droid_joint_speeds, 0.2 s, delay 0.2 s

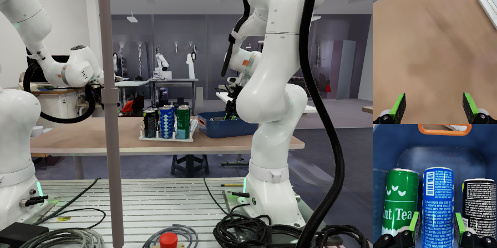R joints 34 -8 -39 -140 21 122 -127, 430 -367 60, -14 40 -91, 94 33 1, 55. L joints -21 -17 -1 -158 -1 171 13, 470 223 104, 48 -18 -86, -54 -83 -12, 84. Camera -707 -141 320, 97 -1 -24, -1 -100 -1

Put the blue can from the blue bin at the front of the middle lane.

[0.01, 0.07, -0.01, -0.02, 0.06, 0.05, -0.07, 0.36, 0.00, 0.00, 0.00, 0.00, 0.00, 0.00, 0.00, 0.00]
